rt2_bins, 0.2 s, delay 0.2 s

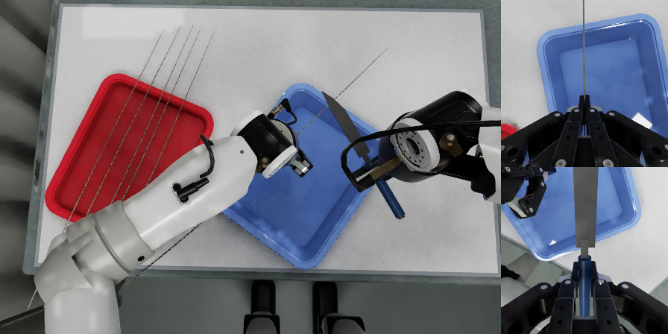R 374 -69 243, -7 4 -100, 50 -86 -6, 15. L 442 51 121, 22 -26 -94, -72 -69 2, 3. Camera 290 113 837, 15 1 -99, 2 -100 -1

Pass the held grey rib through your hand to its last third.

0 127 129 127 128 129 128 255 116 133 141 118 122 108 255
